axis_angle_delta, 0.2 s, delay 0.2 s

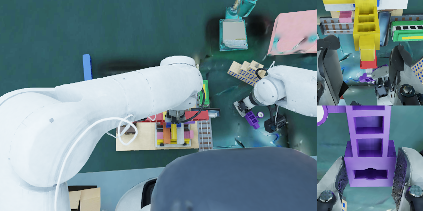R 405 -282 65, -1 9 -100, -43 90 9, 44. L 367 -10 252, 2 -2 -100, 100 -5 2, 42. Camera 170 52 1050, 26 -2 -97, -7 -100 0

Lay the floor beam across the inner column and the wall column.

right position: -0.7 1.4 2.1; rotation: 0.94 0.21 -0.27 17.3; gripper: 0.0
left position: 0.0 0.0 0.0; rotation: 0.69 -0.61 -0.39 0.1; gripper: 4.2
